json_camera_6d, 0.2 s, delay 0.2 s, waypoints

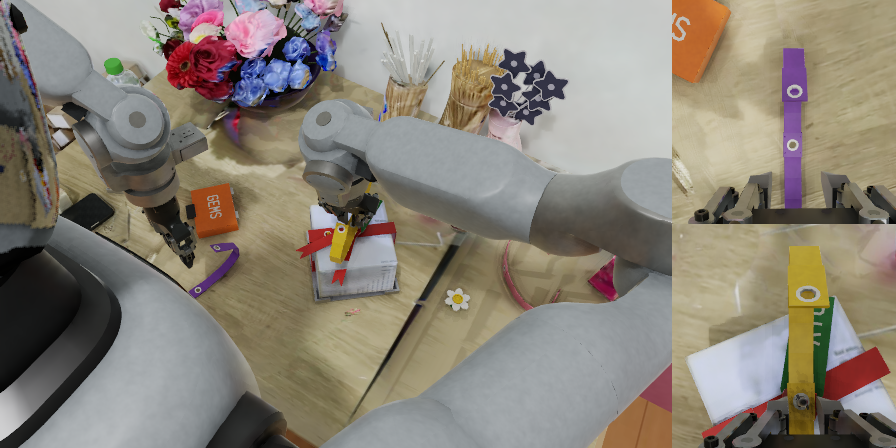R 29 -3 888, 10 33 94, 95 25 -19, 20. L -255 55 865, 0 59 81, 68 59 -44, 35. Camera 848, 0 -59 -81
{"right": {"position": [0.029, -0.003, 0.888], "rotation": [0.298, -0.910, 0.287, 0.949, 0.251, -0.190], "gripper": 0.020}, "left": {"position": [-0.255, 0.055, 0.865], "rotation": [0.737, -0.545, 0.401, 0.676, 0.594, -0.435], "gripper": 0.035}}

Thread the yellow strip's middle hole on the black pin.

{"right": {"position": [0.029, -0.001, 0.890], "rotation": [0.297, -0.910, 0.290, 0.950, 0.250, -0.188], "gripper": 0.009}, "left": {"position": [-0.255, 0.055, 0.865], "rotation": [0.736, -0.546, 0.400, 0.677, 0.593, -0.436], "gripper": 0.035}}
